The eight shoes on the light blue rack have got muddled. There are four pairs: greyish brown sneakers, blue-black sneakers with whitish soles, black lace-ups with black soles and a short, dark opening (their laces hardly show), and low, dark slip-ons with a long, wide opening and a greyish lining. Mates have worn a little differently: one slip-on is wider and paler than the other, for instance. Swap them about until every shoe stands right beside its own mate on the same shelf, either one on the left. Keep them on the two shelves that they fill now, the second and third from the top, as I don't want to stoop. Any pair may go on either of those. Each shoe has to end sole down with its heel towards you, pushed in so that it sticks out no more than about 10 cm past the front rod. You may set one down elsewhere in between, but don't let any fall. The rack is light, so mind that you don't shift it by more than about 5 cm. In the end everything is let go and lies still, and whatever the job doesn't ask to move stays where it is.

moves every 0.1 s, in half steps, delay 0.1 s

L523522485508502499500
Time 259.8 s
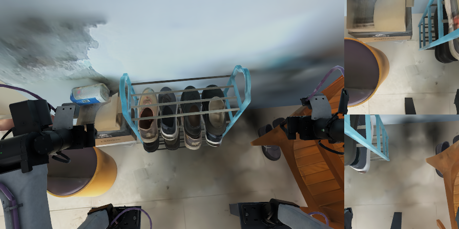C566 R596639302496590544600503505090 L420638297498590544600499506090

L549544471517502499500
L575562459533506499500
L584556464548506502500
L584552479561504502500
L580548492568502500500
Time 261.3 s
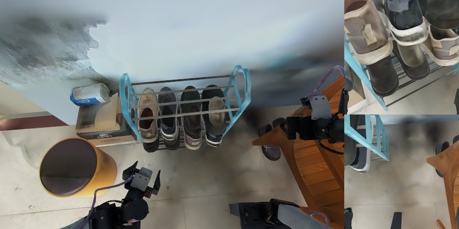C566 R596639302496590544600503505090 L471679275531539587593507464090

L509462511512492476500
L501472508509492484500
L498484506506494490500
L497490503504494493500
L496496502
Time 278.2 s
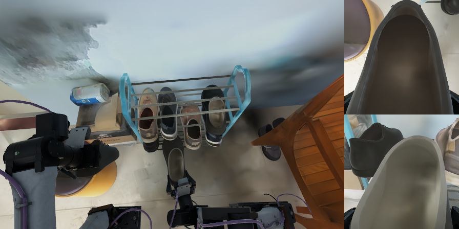C566 R498713272474523594596503526079 L424651279500599513600499510069

R532448478495508506490
R529450475493506505490
R530446468486502504490
R533444462483500501490
R544424451475498502490
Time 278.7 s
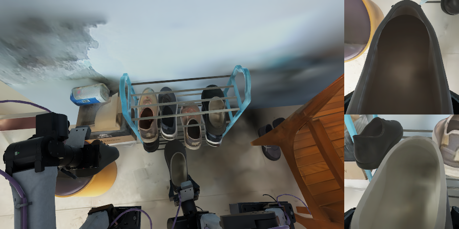C566 R501708265473534590596506527079 L424651279500599513600499510069

R555410442472496502490
R564406434483500501490
R570412431
R587396456509506489490
R600364485514504483490
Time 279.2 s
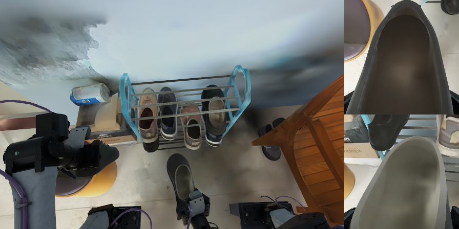C566 R508695250467551580594513531079 L424651279500599513600499510069

R615324522521502479490
R618306543526496472490
R604336576528490464490
R590370601528486458490
R555412611522496477490
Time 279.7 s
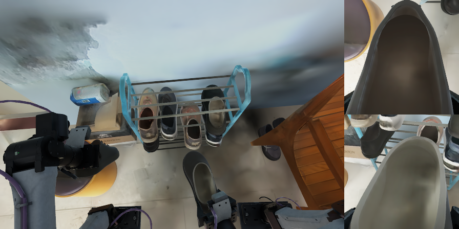C566 R525667252471555578595505532079 L424651279500599513600499510069

R525440603520504498490
R502468562517502504490
R487478531515498505490
R482474511516496506490
R488472511515498507490
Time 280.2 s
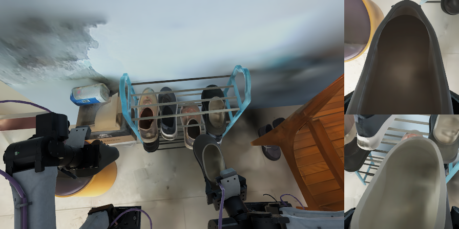C566 R532661265476555580595498530079 L424651279500599513600499510069

R494472513515500507490
R495474515515502507490
R498474514515504507490
R502476513515504507490
R505480512515504505490
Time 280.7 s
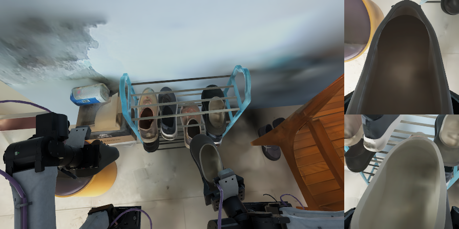C566 R530660265473554580595500532079 L424651279500599513600499510069

R507484511510504503490
R505488507507504501490
R502496504
hold
hold
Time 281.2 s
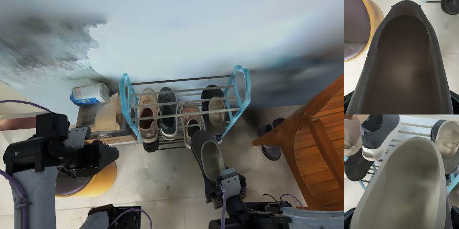C566 R530658267473548583595499531079 L424651279500599513600499510069

hold
hold
R493514518508502494490
R487526536516502487490
R480536548519504490490
R471534549520502496490
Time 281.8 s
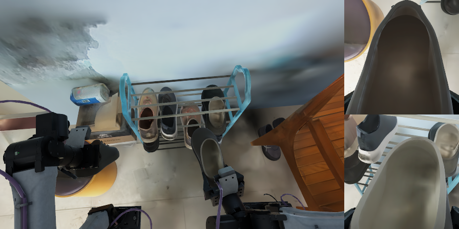C566 R530661270477546586596495529079 L424651279500599513600499510069

R462522544519502506490
R458514543516500512490
R459510541518500513490
R463510540517500514490
R465512538515500513490
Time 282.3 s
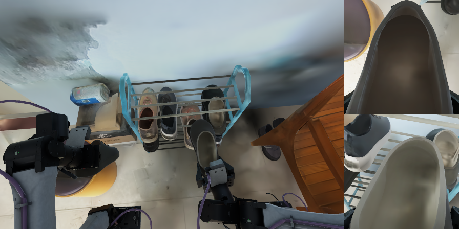C566 R527669279481538591596489524079 L424651278500599513600499510069

R466510537514500515490
R467510538514498515490
R469510539514498517490
R469508536514498517490
R467506535514496517490
